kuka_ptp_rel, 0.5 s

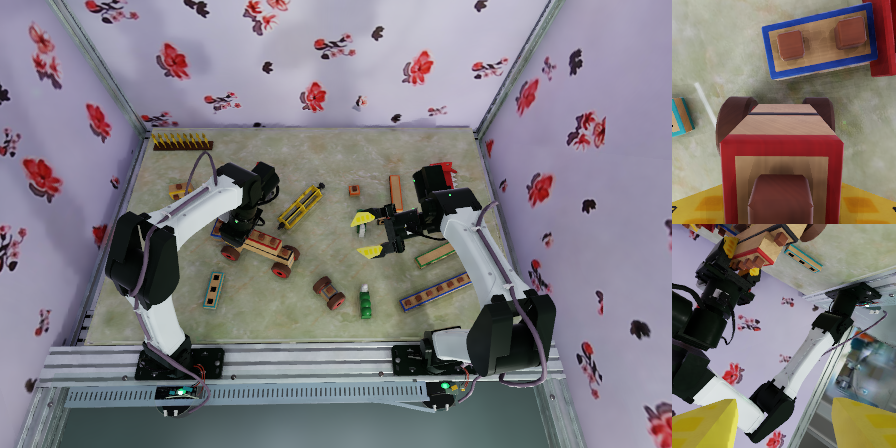R joints 9 78 64 -64 -67 75, 220 -115 236, -6 92 -38, -86 -24 -44, 48. L joints -29 108 84 -73 -16 -97, 305 183 85, 4 29 -96, 92 -38 -8, 31. Camera -121 -44 912, 48 -3 -88, -2 -100 2

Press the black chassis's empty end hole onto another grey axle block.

L: PTP_REL {A1 -0.42, A2 -0.59, A3 1.69, A4 -1.62, A5 -1.02, A6 -0.14}
L: GRIP(0.0)
